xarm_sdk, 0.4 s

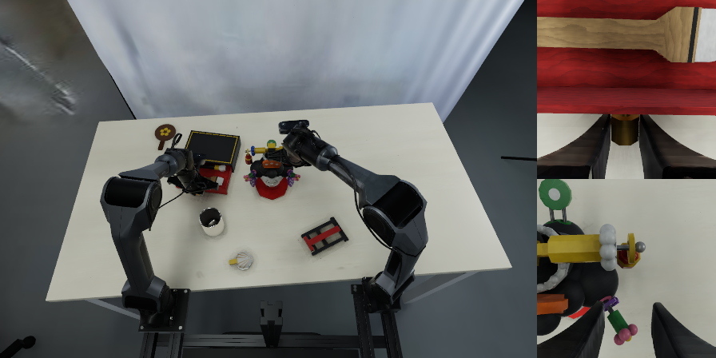R 362 -100 185, 39 -8 -92, -5 -100 6, 32. L 359 226 31, 10 -2 -100, -21 -98 0, 18. Camera -161 4 934, 53 -2 -85, -5 -100 -1
right.set_servo_cartesian([361.7, -99.9, 184.7, 176.0, -23.3, -1.5])
right.set_gripper_position(274)
left.set_servo_cartesian([359.2, 226.2, 31.2, 180.0, -5.7, -12.0])
left.set_gripper_position(153)

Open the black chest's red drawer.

right.set_servo_cartesian([361.5, -99.7, 184.6, 176.0, -23.3, -1.4])
right.set_gripper_position(273)
left.set_servo_cartesian([338.4, 231.0, 30.9, 179.8, -4.7, -11.9])
left.set_gripper_position(62)
